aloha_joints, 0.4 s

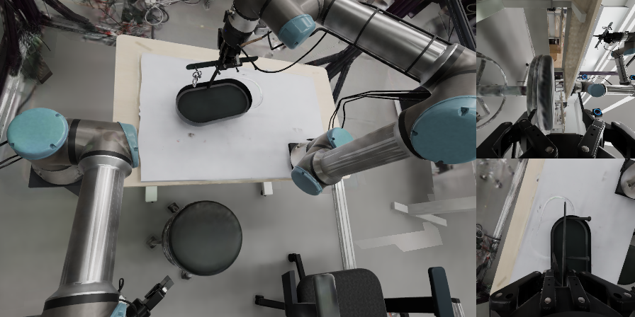R joints 132 -91 109 -108 -90 -65, 261 -25 214, 0 0 -100, -96 -28 0, 18. L joints -93 -16 84 -68 -41 -90, -399 117 -164, 61 -79 0, 0 0 100, 87. Camera -251 209 846, 27 -36 -89, -10 -93 34
[-1.622, -0.287, 1.467, -1.187, -0.718, -1.564, 1.00, 2.295, -1.595, 1.907, -1.885, -1.573, -1.135, 0.21]

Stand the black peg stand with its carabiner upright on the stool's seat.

[-1.622, -0.287, 1.467, -1.186, -0.718, -1.564, 1.00, 2.665, -1.564, 1.875, -1.885, -1.572, -1.433, 0.00]
